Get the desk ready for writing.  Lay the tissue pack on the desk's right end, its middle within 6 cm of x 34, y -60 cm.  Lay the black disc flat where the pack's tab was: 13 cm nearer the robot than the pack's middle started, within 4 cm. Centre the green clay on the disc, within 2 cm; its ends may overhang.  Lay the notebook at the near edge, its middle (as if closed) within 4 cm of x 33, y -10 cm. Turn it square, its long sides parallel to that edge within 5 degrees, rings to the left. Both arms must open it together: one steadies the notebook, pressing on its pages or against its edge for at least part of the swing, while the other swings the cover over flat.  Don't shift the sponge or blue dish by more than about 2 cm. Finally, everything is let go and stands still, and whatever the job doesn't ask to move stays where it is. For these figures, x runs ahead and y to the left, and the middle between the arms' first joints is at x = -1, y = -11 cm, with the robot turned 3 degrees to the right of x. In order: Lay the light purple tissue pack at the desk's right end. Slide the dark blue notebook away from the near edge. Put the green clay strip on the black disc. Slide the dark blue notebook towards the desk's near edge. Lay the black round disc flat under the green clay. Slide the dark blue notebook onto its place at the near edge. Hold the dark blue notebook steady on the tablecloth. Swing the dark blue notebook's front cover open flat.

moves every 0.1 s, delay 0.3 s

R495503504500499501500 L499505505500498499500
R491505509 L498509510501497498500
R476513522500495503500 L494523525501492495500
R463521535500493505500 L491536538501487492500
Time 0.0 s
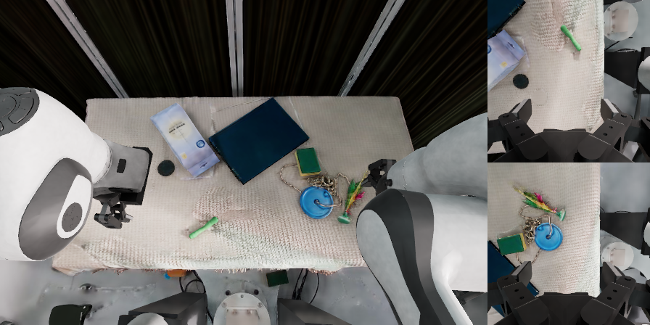C568 R564642280499600503495503400085e558560160 L442644286502600500492500400085e432560168

R449529548499490507500 L488551551501481489500
R441535556497488508500 L487561559501478487500
R438538561497487509500 L486566563500477486500
R437540564496487509500 L486566566500477486500
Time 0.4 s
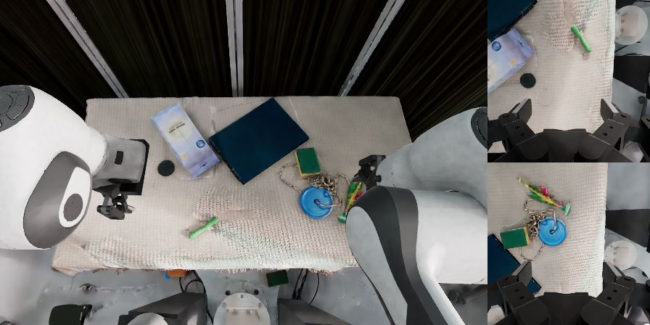C568 R558644284497600505498505400085e559558164 L440648292506600504499504400085e432557174

R438541566497487509500 L485564569500477487500
R438541567497486509500 L485563571501478487500
R438541567497486509500 L486564573501479488500
R437540567497486509500 L486565573502480488500
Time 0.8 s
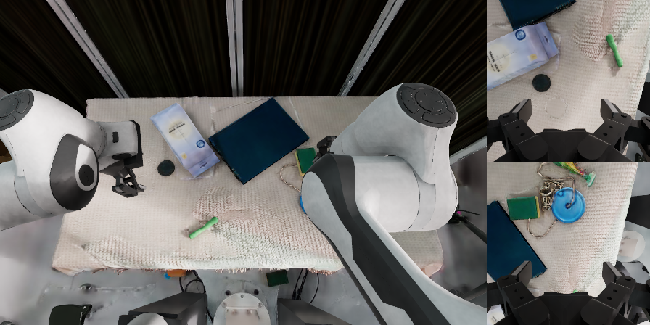C568 R539654301489599503511504401085e560552187 L435667311520597511526505403085e432552200

R436540567498487509500 L486563570502482489500
R436541567498487509500 L486560567502483490500
R436541567499487509500 L488548554501487493500
R435541568499487509500 L489536542501491495500
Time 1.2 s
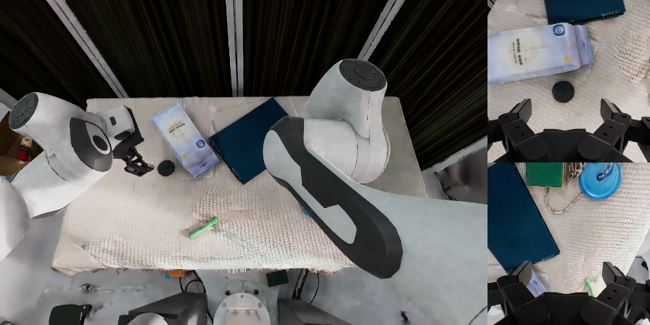C568 R524662315482598499522503403085e557552208 L432681327530594518545503411085e433554223

R435541568499487510500 L492522528501495498500
R434541568499487510500 L496511517502498499500
R434542568499487510500 L499505510
R434542567498487510500 L500503506
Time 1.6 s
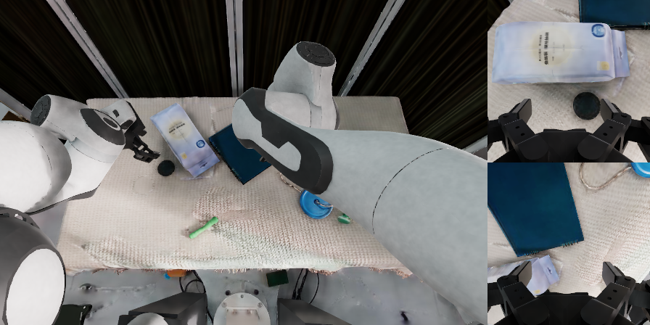C568 R506672331475597495534504406085e551560231 L429694341534591522557499418085e434561243

R434541565497486510500 L500503504
R434540565497486510500 L500503503
R437538562498487510500 L499504503
R442536560498488509500 L499504502
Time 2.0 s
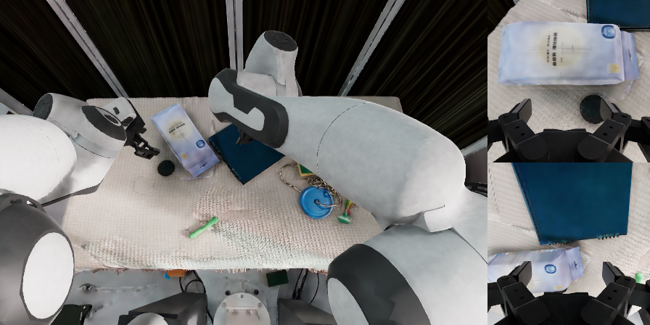C568 R489682348468595493544508411085e545574250 L428695344534591524558499418085e434563246

R455530548499490507500 L499503502
R466523540500492505500
R480512530501494503500
R489507519501496501500
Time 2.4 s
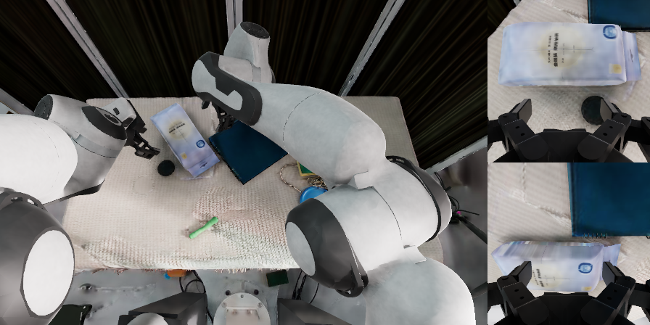C568 R470693363461591485554510416085e539597266 L428696344534591524558500418085e434563246

R495504512501497500500
R497503507
R498503503
R498504501
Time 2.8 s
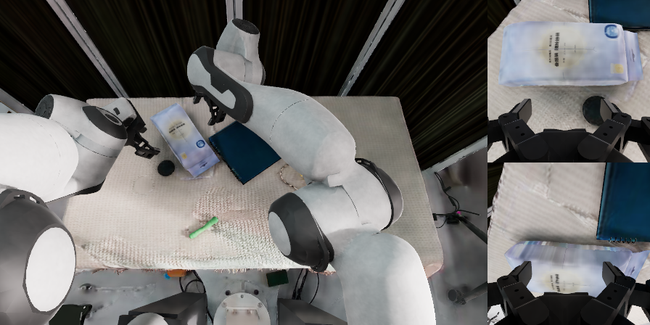C568 R465696370459590485556512418085e535610271 L428696345534591524558500418085e434563247

R498504501
R498502501
R499500501
R500499501
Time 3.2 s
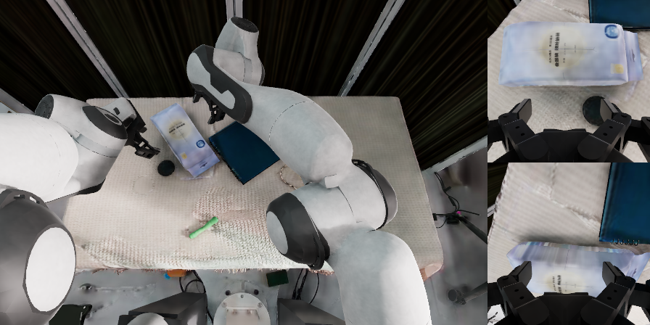C568 R465696371460590484557512419085e535613272 L428696345534591524558500418085e434563247

hold
hold
hold
hold
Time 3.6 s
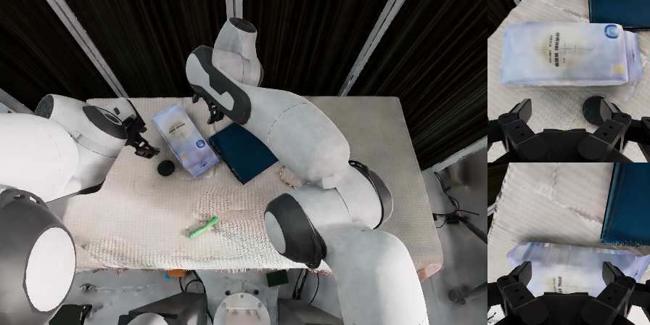C568 R465697371460590484558512419085e535614272 L428696345534591524558500418085e434563247

hold
R500506498 L501506499
R499512497 L502513500
R497526496 L504528501
R495537494 L506542503
R493544495 L506551505
R492546496 L506555508
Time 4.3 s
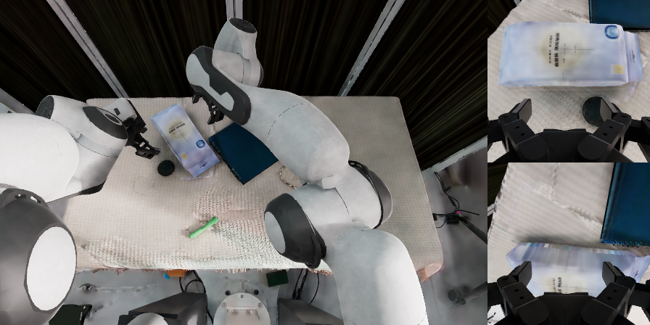C568 R465698370460590483558511419085e534616272 L429698345535590525558500419085e434565249

R489535496 L507545511
R488523496503501501500 L508534514
R486510496503501501500 L509519517
R486502495503501501500 L511509518
